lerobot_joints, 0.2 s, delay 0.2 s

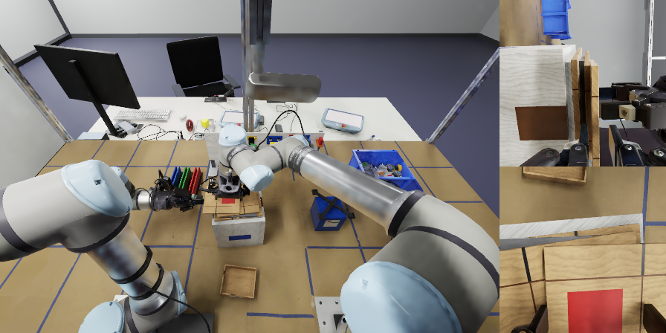R joints 123 -80 95 -110 -85 213, 397 73 245, 0 11 -99, -2 99 11, 87. L joints -59 -101 -121 -137 31 91, 394 181 244, 3 -100 -1, 0 -1 100, 21. Camera -70 -12 926, 68 1 -73, 0 -100 0
{"right_j1.pos": 123.4, "right_j2.pos": -79.6, "right_j3.pos": 95.0, "right_j4.pos": -109.7, "right_j5.pos": -85.2, "right_j6.pos": 213.0, "right_grip.pos": 100, "left_j1.pos": -58.8, "left_j2.pos": -101.2, "left_j3.pos": -121.0, "left_j4.pos": -137.4, "left_j5.pos": 30.6, "left_j6.pos": 90.5, "left_grip.pos": 24}

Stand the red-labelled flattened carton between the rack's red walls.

{"right_j1.pos": 123.3, "right_j2.pos": -79.7, "right_j3.pos": 95.0, "right_j4.pos": -109.6, "right_j5.pos": -85.3, "right_j6.pos": 212.9, "right_grip.pos": 100, "left_j1.pos": -60.6, "left_j2.pos": -101.1, "left_j3.pos": -120.9, "left_j4.pos": -137.6, "left_j5.pos": 28.8, "left_j6.pos": 90.5, "left_grip.pos": 24}
